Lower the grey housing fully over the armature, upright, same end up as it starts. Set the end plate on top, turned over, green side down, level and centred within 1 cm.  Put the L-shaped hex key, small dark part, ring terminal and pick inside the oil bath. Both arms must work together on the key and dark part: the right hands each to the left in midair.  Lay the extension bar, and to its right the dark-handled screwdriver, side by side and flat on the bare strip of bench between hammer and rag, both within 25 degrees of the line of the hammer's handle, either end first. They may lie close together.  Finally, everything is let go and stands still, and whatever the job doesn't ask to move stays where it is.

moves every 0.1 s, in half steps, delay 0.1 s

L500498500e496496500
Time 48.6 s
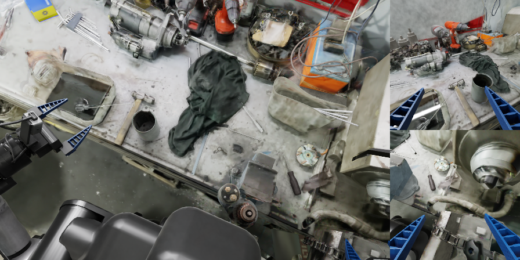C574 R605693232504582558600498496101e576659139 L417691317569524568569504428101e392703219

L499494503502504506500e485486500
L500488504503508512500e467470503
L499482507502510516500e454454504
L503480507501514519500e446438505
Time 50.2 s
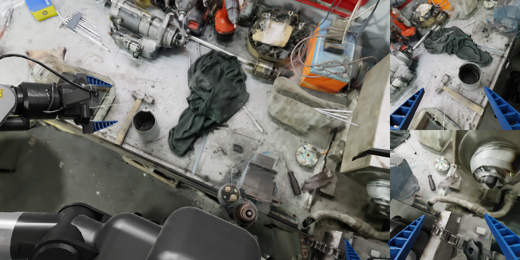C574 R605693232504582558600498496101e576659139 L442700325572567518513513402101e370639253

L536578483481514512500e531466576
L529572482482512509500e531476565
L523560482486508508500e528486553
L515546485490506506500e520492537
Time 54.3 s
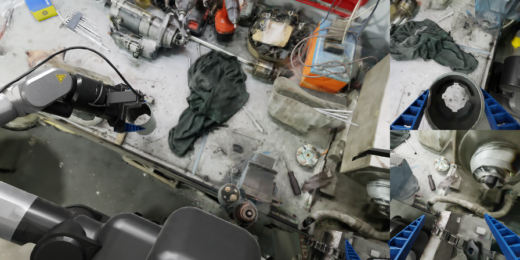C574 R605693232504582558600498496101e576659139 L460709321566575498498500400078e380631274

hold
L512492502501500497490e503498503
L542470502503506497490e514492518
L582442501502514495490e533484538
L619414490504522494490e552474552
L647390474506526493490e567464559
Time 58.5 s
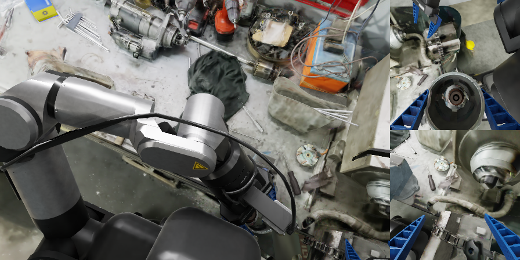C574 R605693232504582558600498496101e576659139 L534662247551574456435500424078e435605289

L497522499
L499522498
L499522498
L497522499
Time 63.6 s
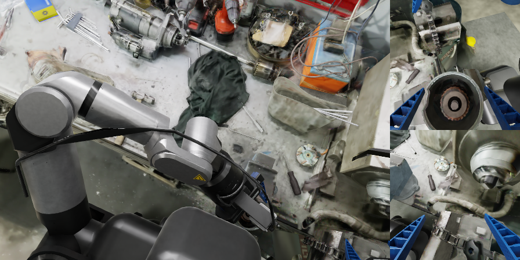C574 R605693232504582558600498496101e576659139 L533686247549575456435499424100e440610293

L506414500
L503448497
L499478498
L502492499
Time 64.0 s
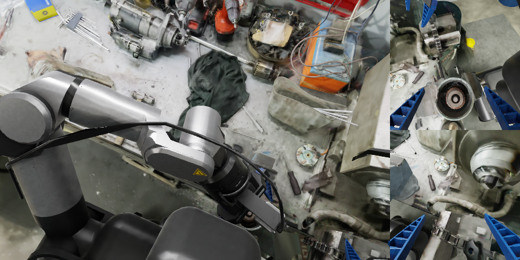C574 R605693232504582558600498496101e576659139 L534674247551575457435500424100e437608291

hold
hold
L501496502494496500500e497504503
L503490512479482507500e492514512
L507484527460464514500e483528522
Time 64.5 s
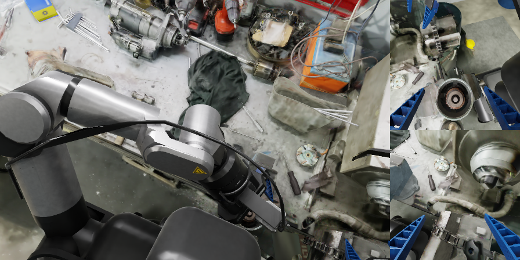C574 R605693232504582558600498496101e576659139 L534673248552573455439493421100e435609293

L509478544442450522500e477538529
L508474562426440526500e468548533
L506474584413432531500e460558534
L504474604404428535500e455564532
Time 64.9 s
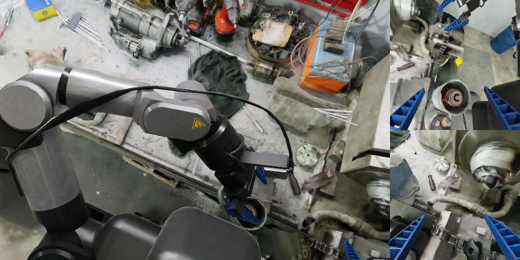C574 R605693232504582558600498496101e576659139 L536667260561556444482441421100e429618298

L498476622398426535500e450566525
L489480636394428531500e445566518
L477490650394432526500e444562510
L462500656399438522500e446558505
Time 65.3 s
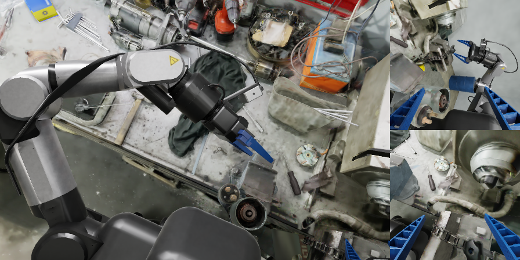C574 R605693232504582558600498496101e576659139 L534662288580529448528405491100e419631302

L452510652408446518500e450552499
L447514639418452512500e455542495
L448516616433460506500e462532492
L454518588452472505500e472524494
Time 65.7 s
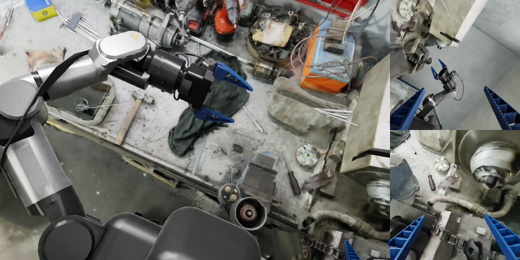C574 R605693232504582558600498496101e576659139 L524663316594510467528423557100e410639302

L471514551473484502500e483514496
L489502520489494500500e493506499
hold
hold
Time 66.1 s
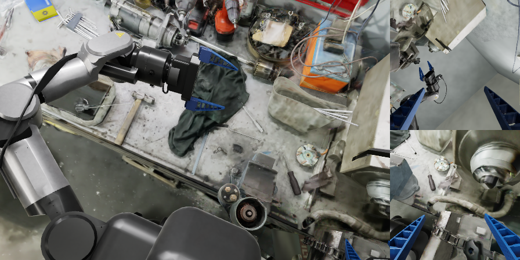C574 R605693232504582558600498496101e576659139 L520665323596508473525431568100e407642301

hold
hold
R497500503e503502501
R489504515502496504500e510508509
R477506533505490507500e520514518
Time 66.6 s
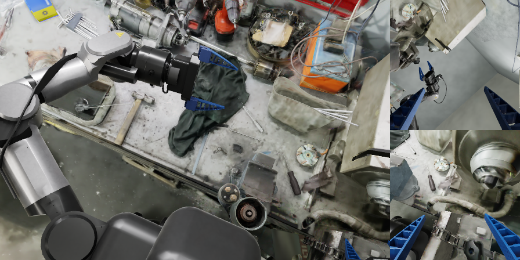C574 R604694234502582558600499497101e577660140 L520665323596508472525431568100e407642301

R467508550506486508500e530520526
R456506561506484510500e539522538
R446504570506480510500e543524547
R438502575506476508500e549520556
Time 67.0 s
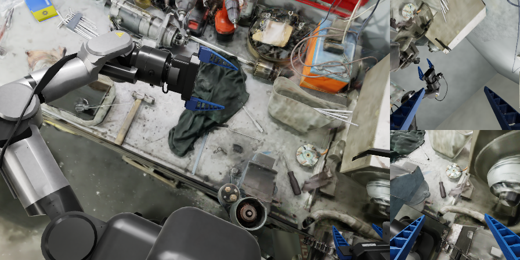C574 R595696245490579561599506508101e584664147 L520665323596508472525431568100e407642301

R431498578506474508500e550516564
R425496576503474507500e550510570
R423494571502472504500e548500575
R424490562499472498500e546490576
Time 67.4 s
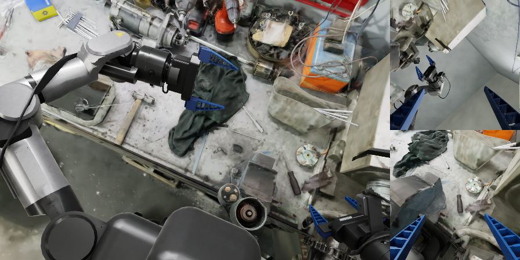C574 R580696260474577559596512527101e593665160 L520665323596508472525431568100e407642301

R429490553496474495500e542480576
R436490544495476493500e535472574
R445490535496480491500e529464566
R458492528495484487500e522458558
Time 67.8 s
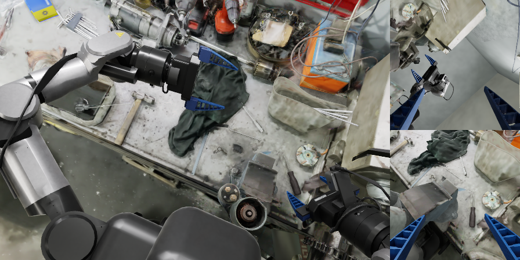C574 R567694269468580551591510541101e601660175 L520665323596508472525431568100e407642301

R469494519494486485500e517454551
R480492515495490483500e511452543
R489492511495494483500e507452534
R497490508496496484500e504454526
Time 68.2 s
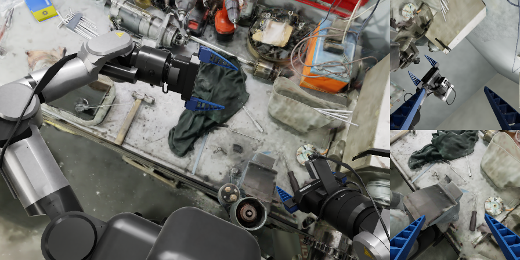C574 R562694272474586545588502547101e603652184 L520665323596508472525431568100e407642301

R505490507497500486500e501458519
R509492505497502488500e498464512
R510492503498502490500e499472507
R508494503500502494500e499480503
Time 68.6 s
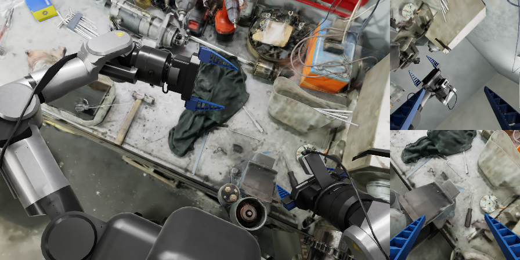C574 R563692273481589542588496547101e604645187 L520665323596508472525431568100e407642301

R505496502e498488501
R504498500e500494500
hold
hold
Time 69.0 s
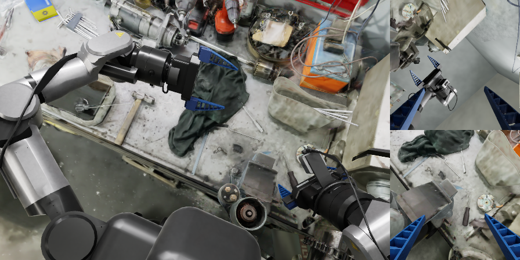C574 R564692273483589543589495546101e603643187 L520665323596508472525431568100e407642301

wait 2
R502500504e500504506
R507506512499500503500e503510512
R513514527498500505500e505518522
R520524537495500509500e505526533
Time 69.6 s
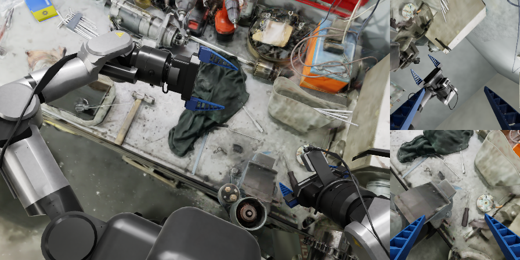C574 R566693276481589542589497546101e604645190 L520665323596508472525431568100e407642301

R521536545494500511500e505532543
R523550551491498510500e502534553
R523564551488496507500e498532564
R524576548484494502500e493530572
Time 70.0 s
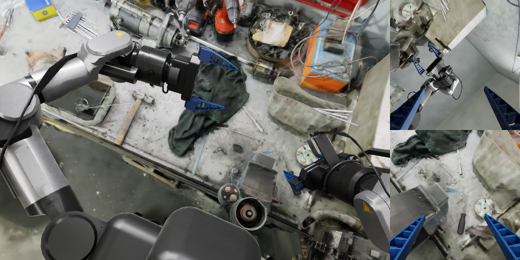C574 R572703286475590536588505547101e604651200 L520665323596508472525431568100e407642301

R525586544480490499500e489524578
R525592540480488493500e482518583
R530590531478488488500e478512583
R534582525478486483500e472506580
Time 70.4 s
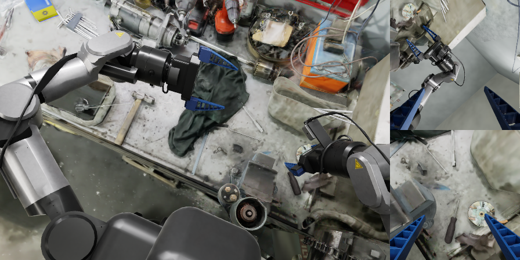C574 R578722293477595520584509553101e601655215 L520665323596508472525431568100e407642301

R541570520480486478500e470498575
R545556514481488475500e469494567
R548540511484488476500e470490560
R545524510487488479500e472490548
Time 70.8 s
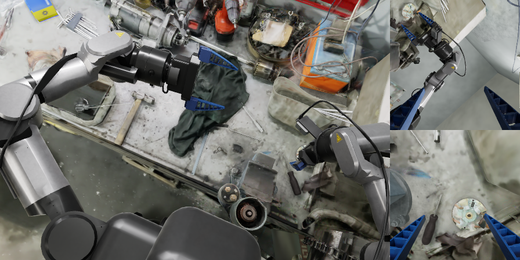C574 R588735296492600505580504560101e596655228 L520665323596508472525431568100e407642301

R538512508491492482500e478492535
R522506506494496490500e486494523
R507502501e493496509
hold
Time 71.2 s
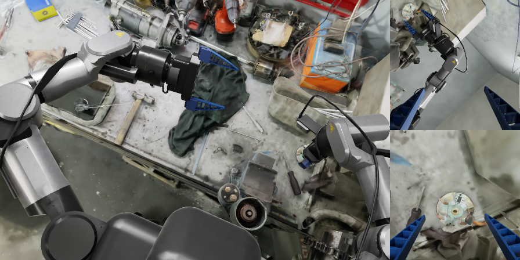C574 R593737297499600500578500563101e592654234 L520665323596508472525431568100e407642301

hold
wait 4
R498512501
R500524500
R501532497
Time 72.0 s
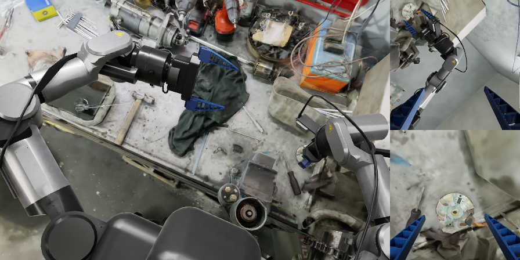C574 R593739297499600501577500563101e592654234 L520665323596508472525431568100e407642301

R503532497
R501532497e496500506
R503534497e496500506
R506520498
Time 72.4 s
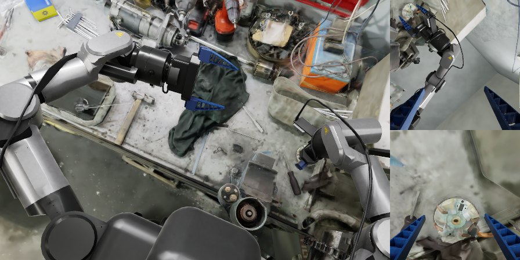C574 R593745297499600500578500563101e591656235 L520665323596508472525431568100e407642301

R502508499499500498460
R500504500500500500460
R500504500500500500460
R500502500500500500460
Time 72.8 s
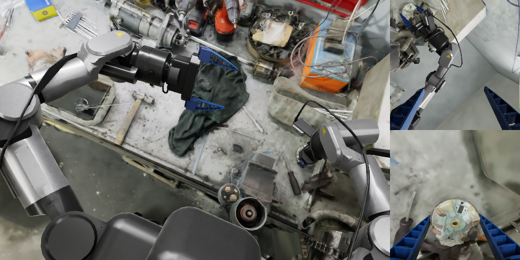C574 R593746297500600500577500563079e591656236 L520665323596508472525431568100e407642301

R500502500500500500460
R500502500500500500460
R495472498503500501490
R490440496506498500490
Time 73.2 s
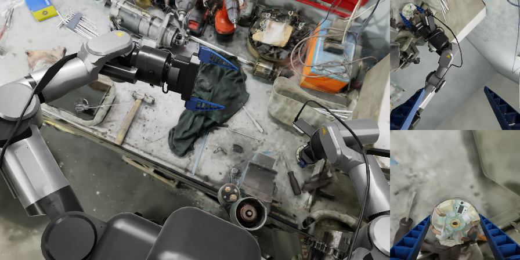C574 R592745296499600500577501563079e592654234 L520665323596508472525431568100e407642301

R475426497515496500490
R459432495522492502490
R474462494514494503490
R496484500
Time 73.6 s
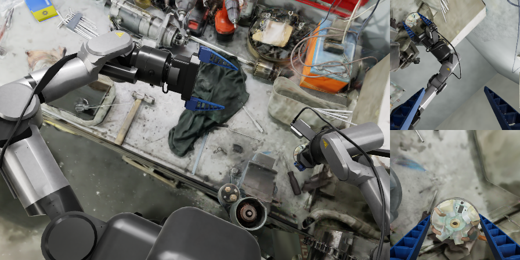C574 R586734295498599510575495566079e596648227 L520665323596508472525431568100e407642301

R501494502e499488503
R501494502e497488503
R505494502
R503494503
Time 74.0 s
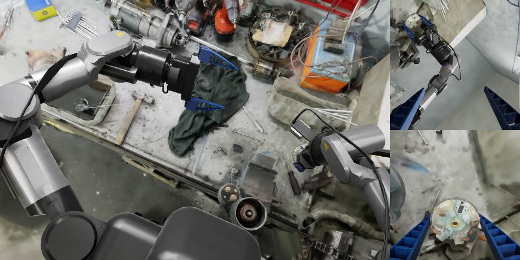C574 R586733295498599511575495566079e597647226 L520665323596508472525431568100e407642301

R503496501
hold
hold
hold
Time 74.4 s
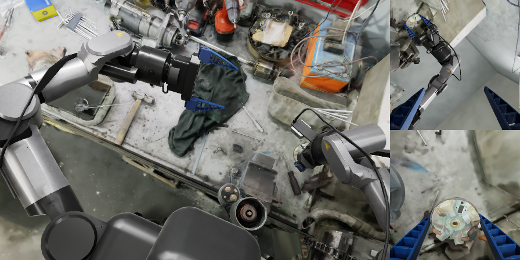C574 R586733295498599511575494566079e597646226 L520665323596508472525431568100e407642301

hold
R481478517507504506490e502494495
R440422548525512520490e509484479
R410370570541514531490e513474464
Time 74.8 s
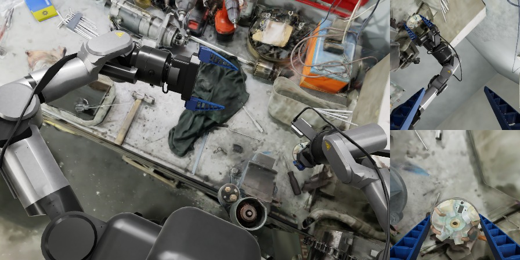C574 R581727299492598518579495561079e597645224 L520665323596508472525431568100e407642301

R426384552534510525490e510478468
R469446519515504509490e505490485
R493490503
hold
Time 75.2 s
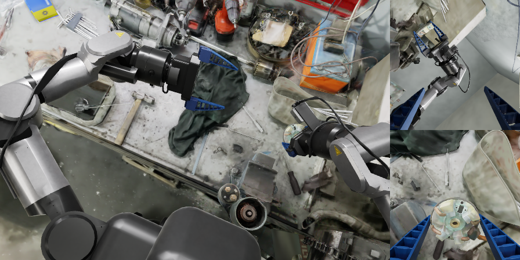C574 R572712306483593533582494557079e599642220 L520665323596508472525431568100e407642301

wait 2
R484490509504500505490e500502500
R442462528516500517490e503504497
R392422549531498533490e503508492
R360382553540498544490e506512489
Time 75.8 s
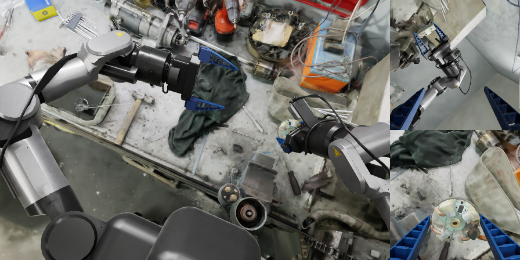C574 R560704312472585544582498557079e599643219 L520665323596508472525431568100e407642301

R351350542542498550490e505514487
R358334522541496552490e507512486
R378338503538494549490e507512484
R411368489529494538490e505510487
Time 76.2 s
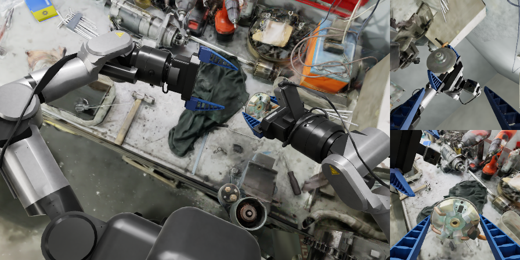C574 R531670318444553564580512559079e600645217 L520665323596508472525431568100e407642301

R449418486516496524490e503506492
R480468493506498510490e501502497
R497496497
hold
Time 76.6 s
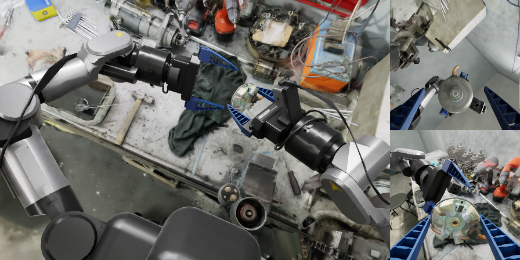C574 R524660316438542566577516562079e601646216 L520665323596508472525431568100e407642301

hold
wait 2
L506496493
L512492487
L515488483
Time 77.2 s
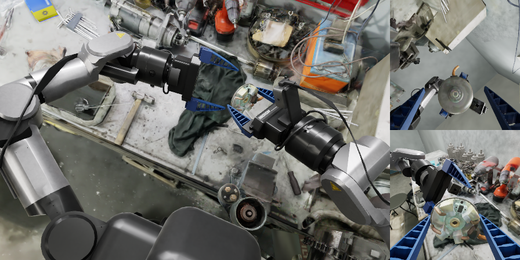C574 R524660316438542566577516562079e601646215 L521665322596508472525431568100e407642301

L514486486
L513488488
L511488489
L508490493
